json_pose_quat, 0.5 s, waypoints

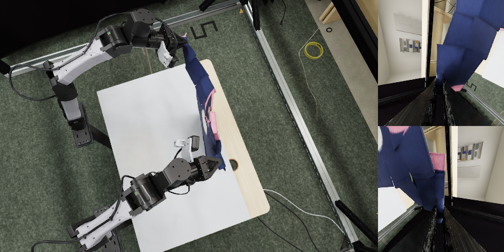R 493 -157 420, 90 3 -44, 44 -12 89, 12. L 535 282 382, 88 -10 -46, -47 -12 -87, 11. Camera 383 -209 1218, 8 23 -97, 94 -33 0
{"right": {"position": [0.493, -0.157, 0.420], "rotation": [0.341, 0.629, 0.568, 0.406], "gripper": 0.012}, "left": {"position": [0.535, 0.282, 0.382], "rotation": [0.311, -0.622, 0.585, -0.417], "gripper": 0.011}}

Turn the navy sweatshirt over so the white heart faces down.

{"right": {"position": [0.521, -0.167, 0.475], "rotation": [0.418, 0.581, 0.504, 0.484], "gripper": 0.000}, "left": {"position": [0.539, 0.280, 0.437], "rotation": [0.375, -0.588, 0.541, -0.470], "gripper": 0.000}}
